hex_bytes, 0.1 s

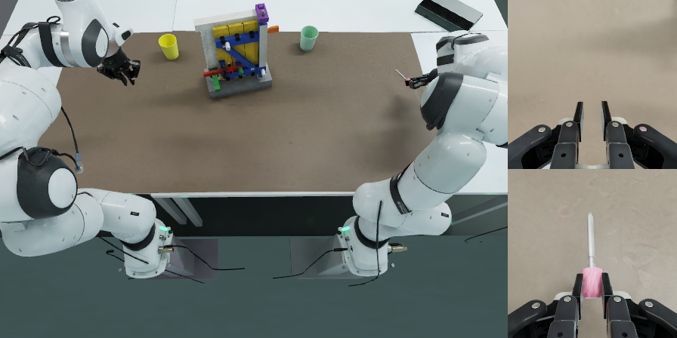R 631 952 797, -29 80 53, 89 2 46, 20. L -426 799 674, -1 100 9, 100 0 8, 22. Camera 1034, 0 92 40, 100 0 0

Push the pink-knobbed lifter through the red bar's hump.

81C795808835807826FFF800800800800800800BFB
